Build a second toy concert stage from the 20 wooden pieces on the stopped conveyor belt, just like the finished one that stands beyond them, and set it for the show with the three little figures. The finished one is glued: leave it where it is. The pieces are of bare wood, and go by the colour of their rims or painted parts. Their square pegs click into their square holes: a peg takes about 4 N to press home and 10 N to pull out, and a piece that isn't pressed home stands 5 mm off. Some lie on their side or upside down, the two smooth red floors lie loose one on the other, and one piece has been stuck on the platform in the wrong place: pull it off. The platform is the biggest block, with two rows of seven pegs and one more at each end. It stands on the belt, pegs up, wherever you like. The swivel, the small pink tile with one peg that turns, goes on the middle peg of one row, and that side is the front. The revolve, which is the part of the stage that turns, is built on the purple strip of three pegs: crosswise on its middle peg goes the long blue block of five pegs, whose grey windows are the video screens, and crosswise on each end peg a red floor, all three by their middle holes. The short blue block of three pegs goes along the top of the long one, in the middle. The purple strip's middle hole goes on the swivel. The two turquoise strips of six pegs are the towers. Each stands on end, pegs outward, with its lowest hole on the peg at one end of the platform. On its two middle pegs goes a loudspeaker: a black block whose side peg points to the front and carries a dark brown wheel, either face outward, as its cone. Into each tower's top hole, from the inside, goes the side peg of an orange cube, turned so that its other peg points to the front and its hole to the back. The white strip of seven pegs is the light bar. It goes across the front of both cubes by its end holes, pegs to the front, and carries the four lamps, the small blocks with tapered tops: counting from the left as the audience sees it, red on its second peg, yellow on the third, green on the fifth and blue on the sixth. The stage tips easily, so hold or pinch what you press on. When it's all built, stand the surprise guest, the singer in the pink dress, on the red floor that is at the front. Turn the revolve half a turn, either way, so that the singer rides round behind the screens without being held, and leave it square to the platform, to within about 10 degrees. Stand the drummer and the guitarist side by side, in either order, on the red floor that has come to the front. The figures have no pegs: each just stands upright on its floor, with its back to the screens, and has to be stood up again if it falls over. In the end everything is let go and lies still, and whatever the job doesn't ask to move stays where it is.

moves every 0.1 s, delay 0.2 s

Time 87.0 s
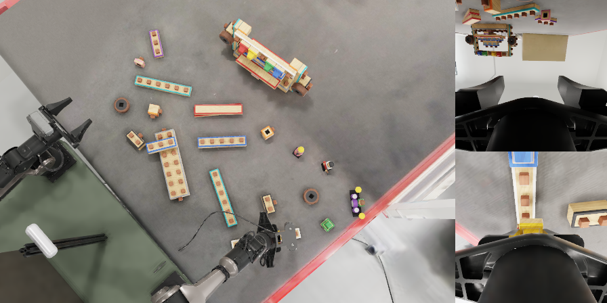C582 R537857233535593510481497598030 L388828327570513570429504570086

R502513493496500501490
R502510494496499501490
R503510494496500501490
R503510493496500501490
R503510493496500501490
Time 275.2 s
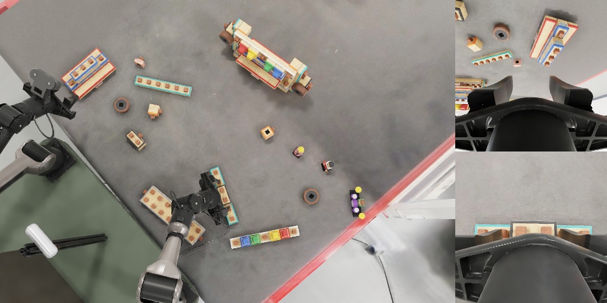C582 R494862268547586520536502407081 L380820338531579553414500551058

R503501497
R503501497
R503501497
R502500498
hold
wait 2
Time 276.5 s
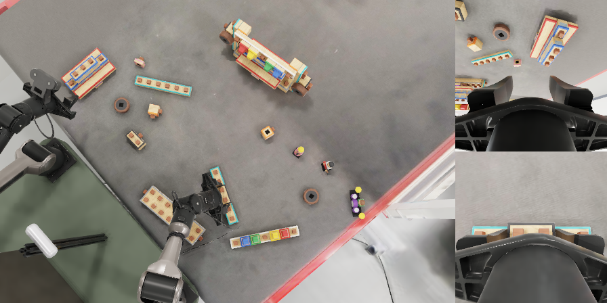C582 R495863267547586519535502406063 L380820338531579553414500551058

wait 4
R499487502
R497473504502500500490
R490466511508504504490
R483462516513509508490
R476467519515512512490
R472472520516514514490
R469476521516514515490
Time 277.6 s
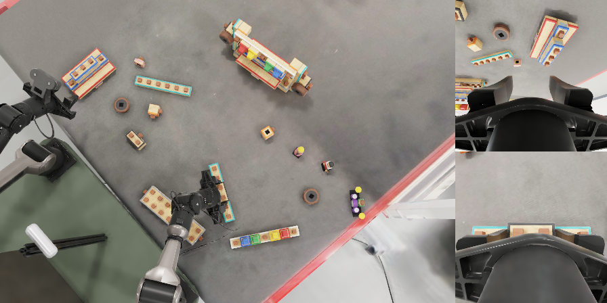C582 R492854270543588523526512404063 L380820338531579553414500551058

R469477522517514515490
R469476525518514516490
R469475526518515516490
R469475527518515517490
R468474528519515517490
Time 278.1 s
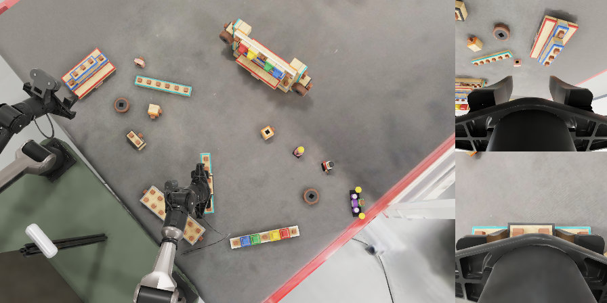C582 R481849276530591529502530405063 L380820338531579553414500551058

R468474529519514518490
R468473530520514518490
R468473531520514519490
R467472531520515519490
R467472531520515520490
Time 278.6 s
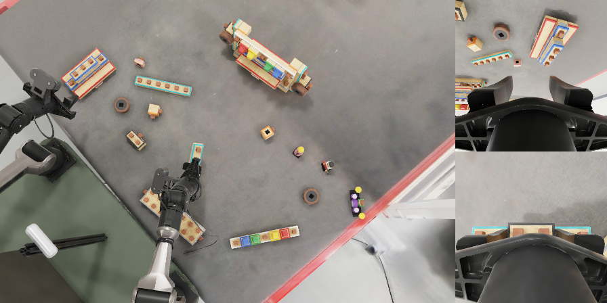C582 R470845283517591538471541414063 L380820338531579553414500551058

R467472531521515521490
R467472532521514522490
R466472532521513522490
R466471532521512522490
R466470533522511523490
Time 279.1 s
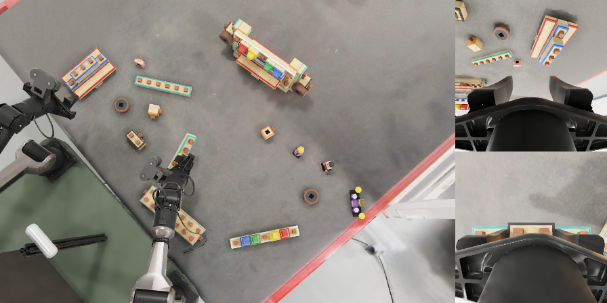C582 R460842290505587549447544427063 L380820338531579553414500551058

R470466535524511522490
R475463536525511521490
R485461536526513518490
R494461536526515515490
R504465532524518513490
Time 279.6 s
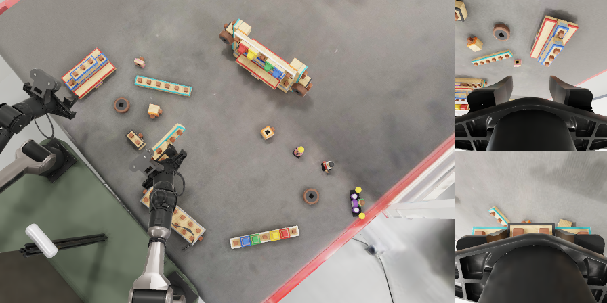C582 R449837299490575566428540444063 L380820338531579553414500551058

R511468527521520511490
R516469521519519509490
R518469518515519506490
R513472512512514504490
R509476508509509502490
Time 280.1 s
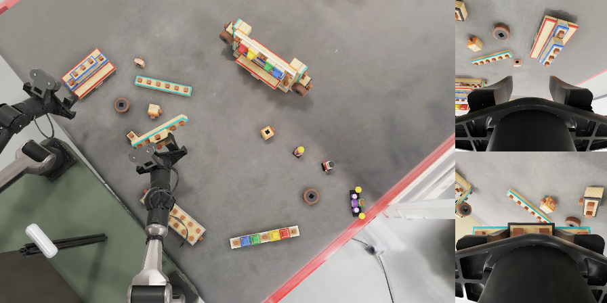C582 R451831307497560580414538468063 L380820338531579553414500551058

R505479506507506501490
R504480505507505501490
R504480505507504501490
R504480505506504501490
R503482504506503501490
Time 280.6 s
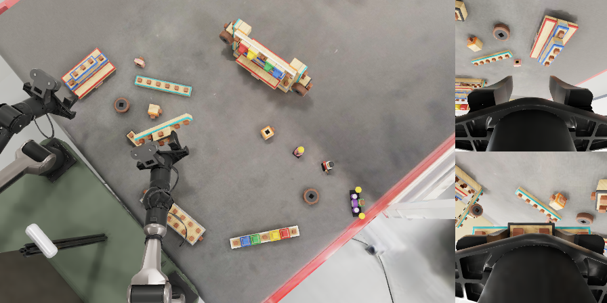C582 R452830308500557582412539473063 L380820338531579553414500551058

R502484504505502501490
R501486502504502501490
R501490501
R500495501
hold
